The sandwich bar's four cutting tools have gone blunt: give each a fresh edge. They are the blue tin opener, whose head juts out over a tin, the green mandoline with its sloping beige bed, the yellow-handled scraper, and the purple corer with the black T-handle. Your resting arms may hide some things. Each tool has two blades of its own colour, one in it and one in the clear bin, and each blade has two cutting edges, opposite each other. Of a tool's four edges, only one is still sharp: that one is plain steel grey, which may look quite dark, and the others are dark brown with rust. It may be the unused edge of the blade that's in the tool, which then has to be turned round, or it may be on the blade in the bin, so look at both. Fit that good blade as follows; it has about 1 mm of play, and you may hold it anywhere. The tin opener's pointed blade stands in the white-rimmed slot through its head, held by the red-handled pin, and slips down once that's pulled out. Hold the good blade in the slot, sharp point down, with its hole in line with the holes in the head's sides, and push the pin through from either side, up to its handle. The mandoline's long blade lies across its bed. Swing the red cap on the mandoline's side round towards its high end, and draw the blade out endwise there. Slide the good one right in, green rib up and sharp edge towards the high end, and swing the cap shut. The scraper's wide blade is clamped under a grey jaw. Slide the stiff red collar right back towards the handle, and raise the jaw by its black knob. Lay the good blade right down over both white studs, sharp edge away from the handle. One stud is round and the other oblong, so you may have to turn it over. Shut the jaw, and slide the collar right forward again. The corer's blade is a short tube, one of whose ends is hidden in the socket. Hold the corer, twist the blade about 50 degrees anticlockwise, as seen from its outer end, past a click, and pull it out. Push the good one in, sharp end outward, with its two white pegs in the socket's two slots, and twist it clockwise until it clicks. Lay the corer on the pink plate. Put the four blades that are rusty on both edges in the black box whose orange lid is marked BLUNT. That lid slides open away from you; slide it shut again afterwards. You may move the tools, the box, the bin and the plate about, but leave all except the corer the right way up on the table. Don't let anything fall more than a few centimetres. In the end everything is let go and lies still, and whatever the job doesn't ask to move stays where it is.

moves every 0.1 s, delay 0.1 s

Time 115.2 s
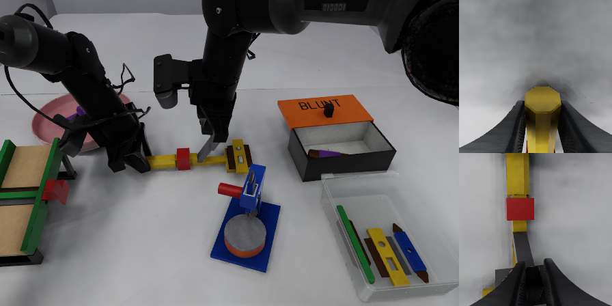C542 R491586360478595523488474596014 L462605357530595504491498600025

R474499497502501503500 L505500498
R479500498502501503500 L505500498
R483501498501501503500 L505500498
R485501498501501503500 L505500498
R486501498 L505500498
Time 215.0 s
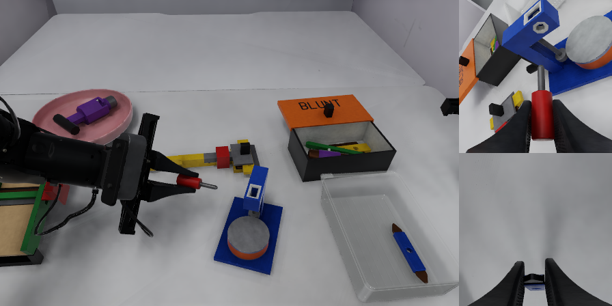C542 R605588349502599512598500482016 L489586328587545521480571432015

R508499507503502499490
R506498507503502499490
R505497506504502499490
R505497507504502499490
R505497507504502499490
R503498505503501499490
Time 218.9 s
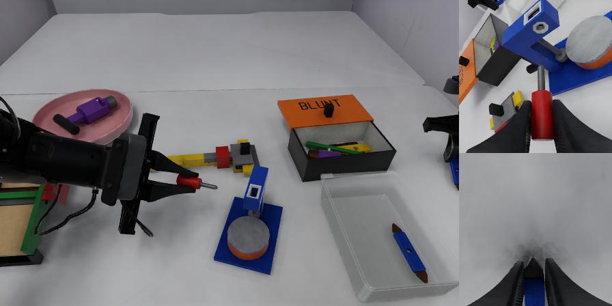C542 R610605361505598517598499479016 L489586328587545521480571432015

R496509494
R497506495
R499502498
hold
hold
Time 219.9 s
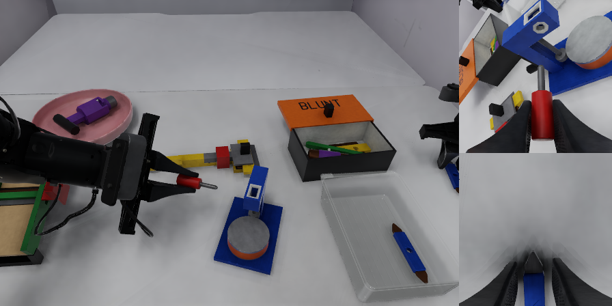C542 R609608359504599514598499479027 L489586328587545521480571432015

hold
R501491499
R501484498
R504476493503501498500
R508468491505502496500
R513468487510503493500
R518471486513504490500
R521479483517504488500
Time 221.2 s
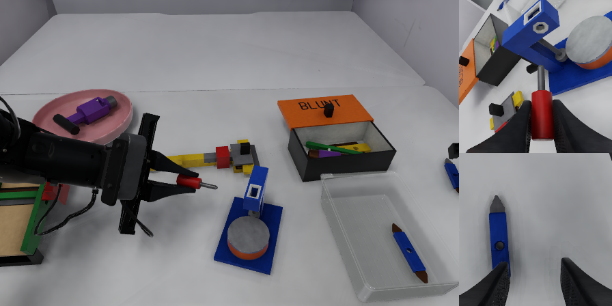C542 R614600344520590538596489474041 L489586328587545521480571432015

R494488494519497498500
R495488497517498498500
R495488499515499499500
R494489498514499499500
R494490499512499499500
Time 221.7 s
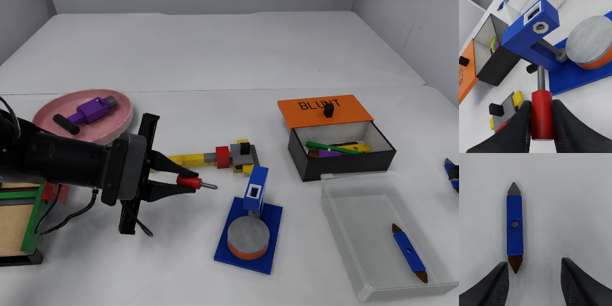C542 R609600339518581556597494477041 L489586328587545521480571432015

R498490502509499499500
R500489503508499499500
R500490502508499500500
R497491501508499501500
R496491501509499501500
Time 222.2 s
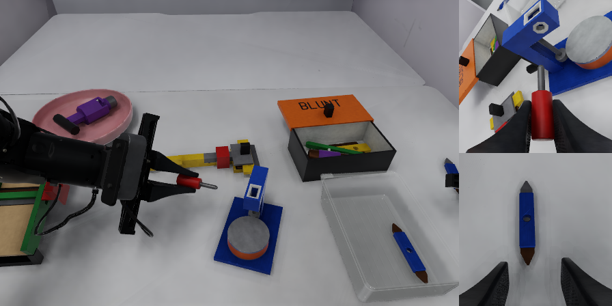C542 R606600337516576563598498479041 L489586328587545521480571432015

R497491502508499500500
R500491503506500499500
R502492503504500499500
R503493503503500499500
R503493504503500499500
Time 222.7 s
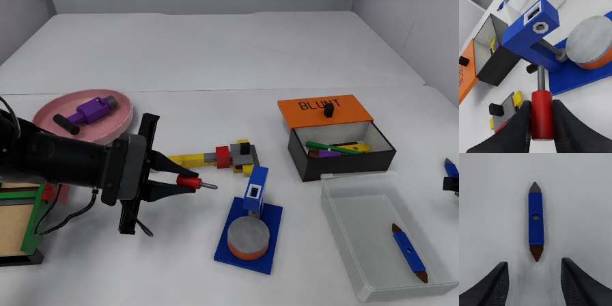C542 R604600337514573567598500480041 L489586328587545521480571432015

R503493504503501499500
R504493503503501499500
R503493503503501499500
R503494502
R502496501
R501499500
hold
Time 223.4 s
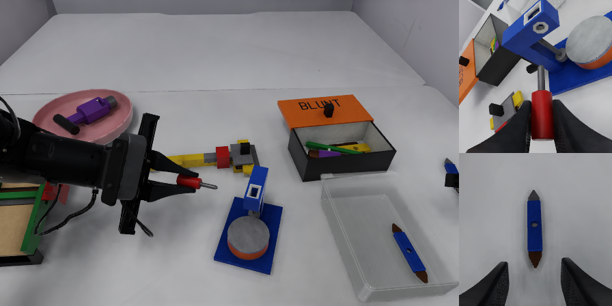C542 R605598338515571569598500479041 L489586328587545521480571432015

hold
hold
hold
R500504506
R501508511500499500500
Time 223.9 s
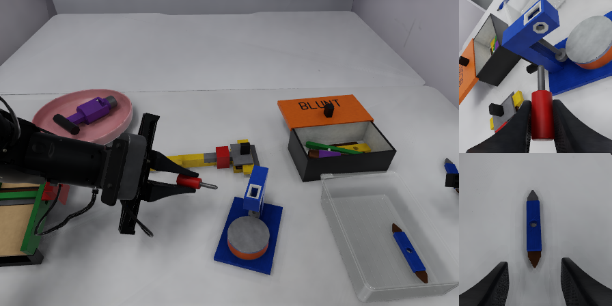C542 R605598337515571569598500479041 L489586328587545521480571432015

R502512516
R503512519
R502511519
R501507514
R501505512
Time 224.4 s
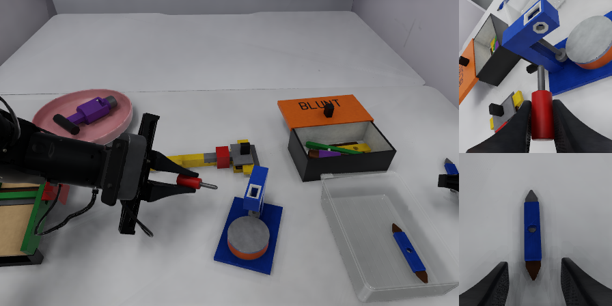C542 R606603341515572568598500479041 L489586328587545521480571432015

R501505511
R501506512
R501506512
R501504511
R501504510
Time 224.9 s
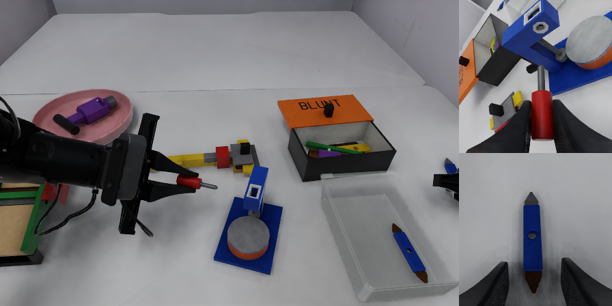C542 R606605344515572568598500479041 L489586328587545521480571432015

R501504510
R500503509
R500501507
R499500506
R499500506
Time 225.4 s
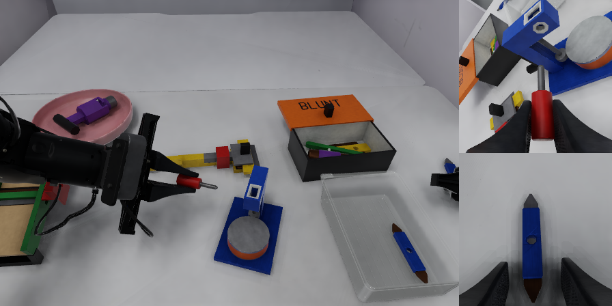C542 R607606345515572568598500479041 L489586328587545521480571432015

R499500506
R500500506
R500500504501499500460
R500500502501499500460
R499500501501499500473
R499500500500499500485
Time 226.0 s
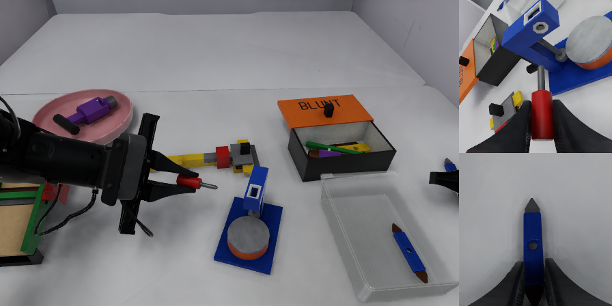C542 R607606347515571569598500479015 L489586328587545521480571432015

R499500500500499500485
R500500500500500500485
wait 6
R500494500
R499488500
R499479499500501501490
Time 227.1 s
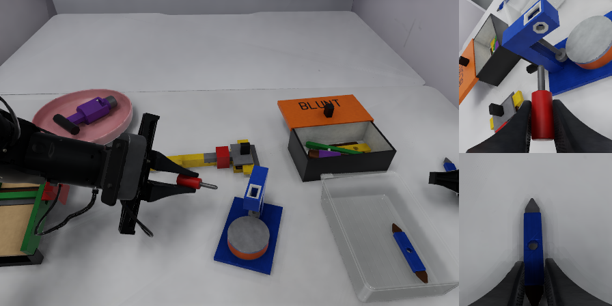C542 R607606347514571569598500480015 L489586328587545521480571432015

R497474499500503502490
R494473498500506506490
R491475498500510508490
R488479498500514512490
R486482498500516514490
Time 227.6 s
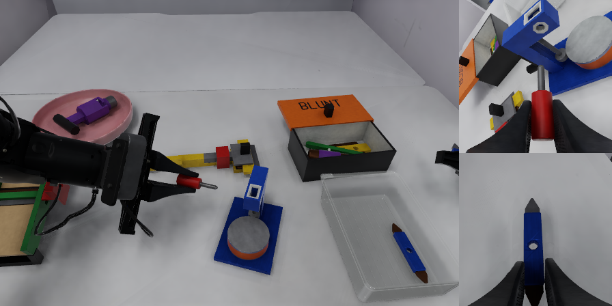C542 R605596347515571569596506472015 L489586328587545521480571432015

R484484498500518517490
R481486498500518519490
R477487498499517520490
R475488498499517521490
R473488497499516521490
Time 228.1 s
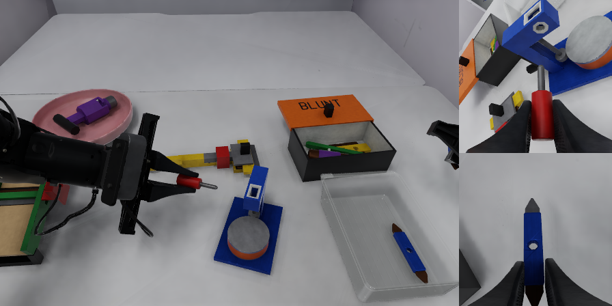C542 R597591346514575565583526451016 L489586328587545521480571432015

R472488497499516521490
R471489496498515521490
R470489495498515521490
R470489494497516520490
R470488494496516520490
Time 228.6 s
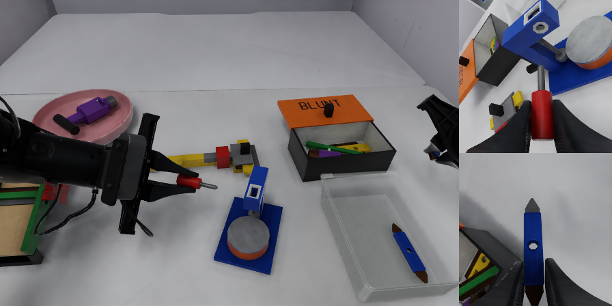C542 R586587345506579561561546435016 L489586328587545521480571432015

R469488493495516519490
R470489491495515518490
R469490490494514518490
R467490489493513519490
R463489488492512521490
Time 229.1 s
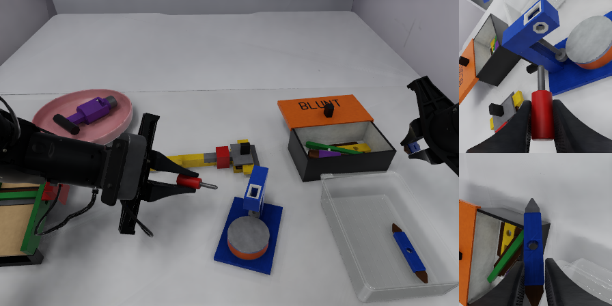C542 R573582343498583556532554422016 L489586328587545521480571432015

R460488487492512522490
R458487486491511522490
R457486486491510522490
R470490489493506515490
R470490488493505515490
